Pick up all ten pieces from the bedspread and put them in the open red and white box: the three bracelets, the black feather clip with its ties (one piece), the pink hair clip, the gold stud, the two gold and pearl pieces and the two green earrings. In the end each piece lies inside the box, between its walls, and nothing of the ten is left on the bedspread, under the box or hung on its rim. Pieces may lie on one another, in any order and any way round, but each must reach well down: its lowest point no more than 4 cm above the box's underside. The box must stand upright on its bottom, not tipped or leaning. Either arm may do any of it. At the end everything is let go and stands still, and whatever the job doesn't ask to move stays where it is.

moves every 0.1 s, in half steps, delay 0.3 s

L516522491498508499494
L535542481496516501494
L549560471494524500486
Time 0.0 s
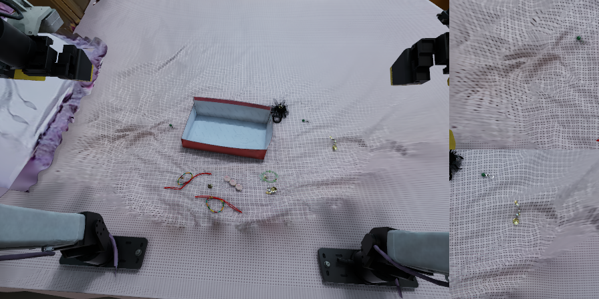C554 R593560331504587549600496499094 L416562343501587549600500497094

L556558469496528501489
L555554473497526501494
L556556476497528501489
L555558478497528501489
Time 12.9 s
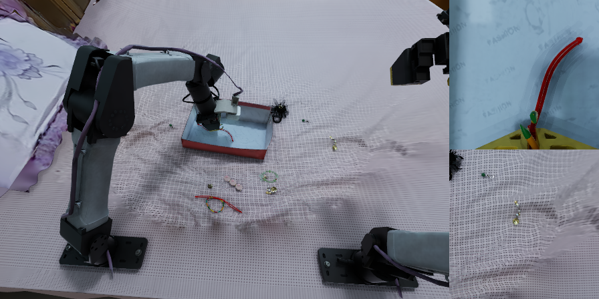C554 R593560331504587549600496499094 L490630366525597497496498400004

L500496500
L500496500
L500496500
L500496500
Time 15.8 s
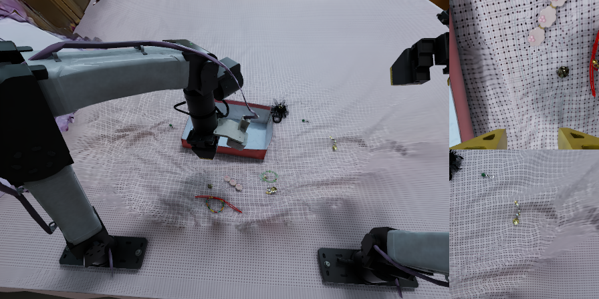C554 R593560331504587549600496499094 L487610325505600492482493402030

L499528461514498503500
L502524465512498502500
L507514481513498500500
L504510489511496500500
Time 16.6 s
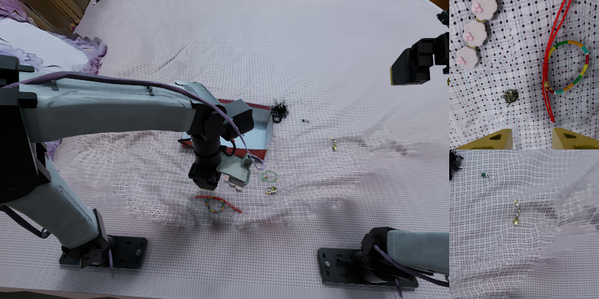C554 R593560331504587549600496499094 L487620310499600494479494402024

L500504494509498499500
L500504494509500499500
L500502494509500499500
L500498500509498499500
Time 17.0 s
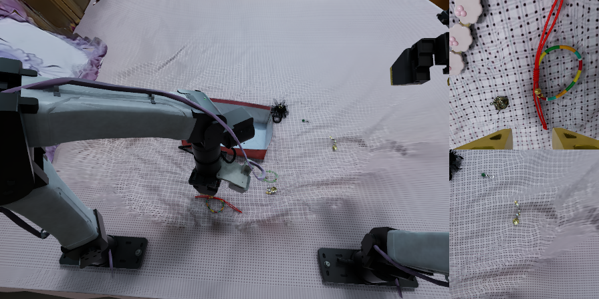C554 R593560331504587549600496499094 L487622308498600495479495402024

L501494503509498499500
L500494506509498499500
L500494506509498499500
L500494506509498499500
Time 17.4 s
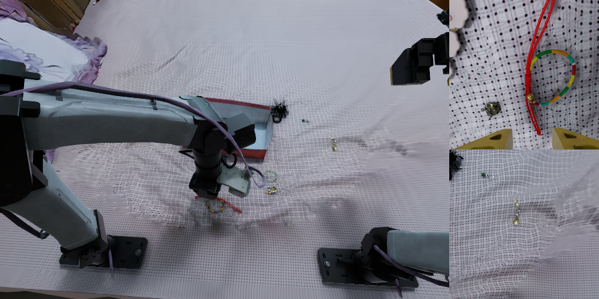C554 R593560331504587549600496499094 L487624306498600495478495403024

L499494504507498498500
L499494504507500498500
L499496502
hold
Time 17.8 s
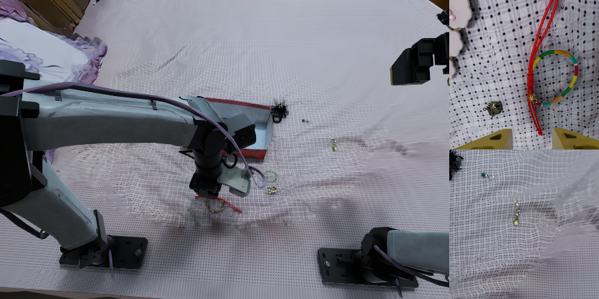C554 R593560331504587549600496499094 L487623306498600497479496402024

hold
hold
hold
L506520496
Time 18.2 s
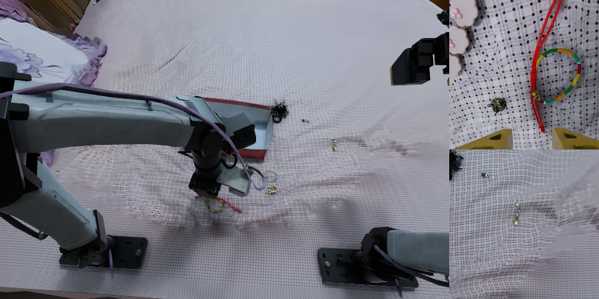C554 R593560331504587549600496499094 L487623307498600499479499402024

L513538494
L513538494
L514544497
L511546500
L509548499
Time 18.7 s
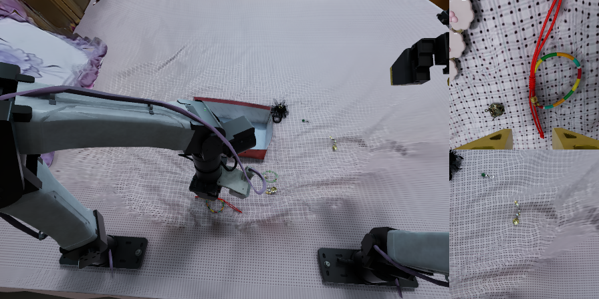C554 R593560331504587549600496499094 L488625306499600500478500402024

L507544498
L507538498
L507534498
L504532499
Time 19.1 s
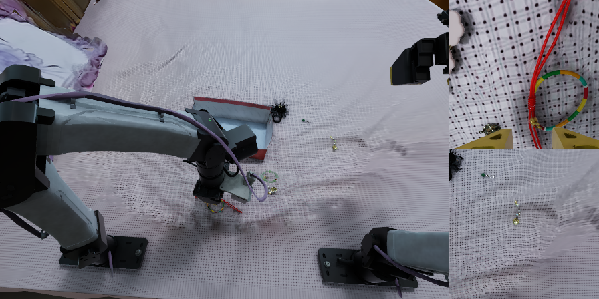C554 R593560331504587549600496499094 L489630306499600500479500402024

L503534499
L500534500
L499530497
L499524497
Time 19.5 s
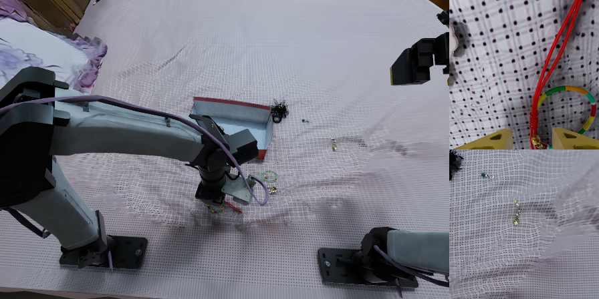C554 R593560331504587549600496499094 L490633306500600501479501402024

L499518497
L498516499
L497516497
L496514499
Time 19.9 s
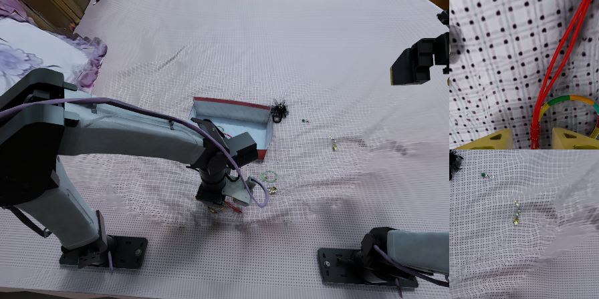C554 R593560331504587549600496499094 L490635306500600501479501402024

L498508499
hold
hold
hold
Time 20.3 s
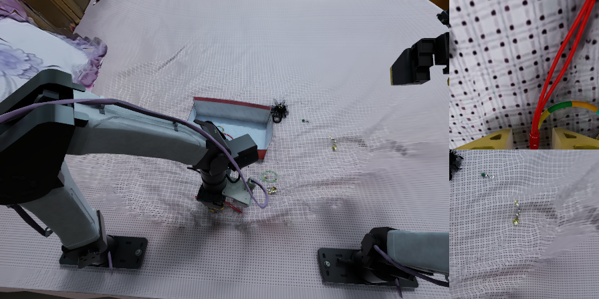C554 R593560331504587549600496499094 L490637305499600500479500402024

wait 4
L500502500497500501477
L500502500497500501477
L499502497499500502492
L497502497
hold
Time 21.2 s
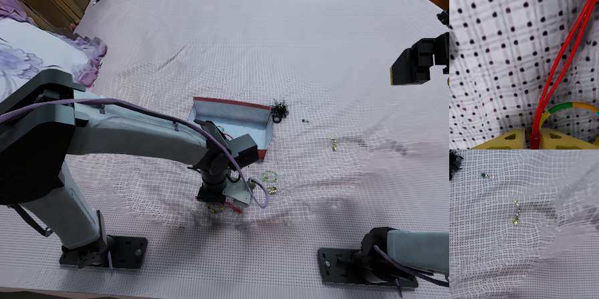C554 R593560331504587549600496499094 L490637306499600500479500402006

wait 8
L496502499
hold
L500478511501498498497
L503452522501496496497
L507416545503496492497
L513384569507494488497
L518366585510494484497
L513362588509496486497
